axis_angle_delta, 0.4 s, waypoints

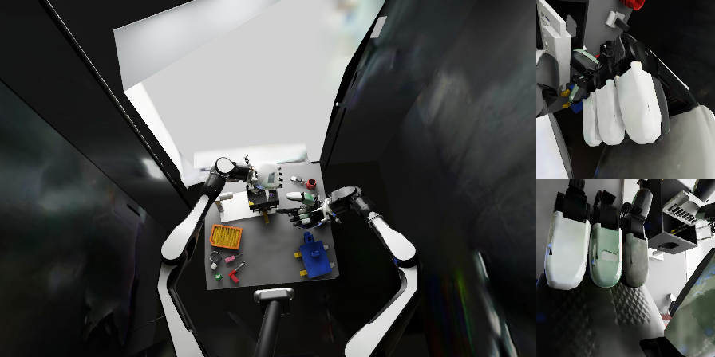R 459 -42 152, 60 78 17, 29 -41 86, 69, tips 45 116 73, 50 24 82, 23 78 2, 36 76 -13, 48 75 -28. L 537 19 127, -34 -9 -94, 15 -99 4, 11, tips 30 -94 63, 34 -60 67, 9 -85 -1, 27 -83 -16, 40 -82 -29. Camera 74 8 1189, 43 0 -90, -4 -100 -2

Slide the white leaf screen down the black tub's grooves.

right gripper: 7.5; thumb: 0.0 -0.1 0.0; index: 0.0 0.1 0.0
left position: 0.0 0.0 -1.0; rotation: 0.48 0.58 -0.65 0.8; gripper: 0.0; thumb: 0.0 0.0 0.0; index: 0.0 0.0 0.0
